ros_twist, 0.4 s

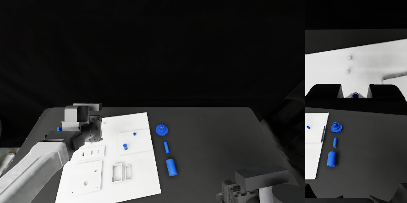R 254 -201 165, 68 11 -72, 15 -99 -1, 49. L 494 238 70, 66 -2 -75, -2 -100 0, 10. Camera 217 17 621, 65 -3 -76, -2 -100 2

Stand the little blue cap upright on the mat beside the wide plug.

right_twist: {linear: {x: 0.000, y: 0.000, z: 0.000}, angular: {x: 0.00, y: 0.00, z: 0.00}}
right_gripper: {position: 0.049}
left_twist: {linear: {x: -0.001, y: 0.002, z: -0.003}, angular: {x: 0.00, y: 0.01, z: 0.00}}
left_gripper: {position: 0.000}
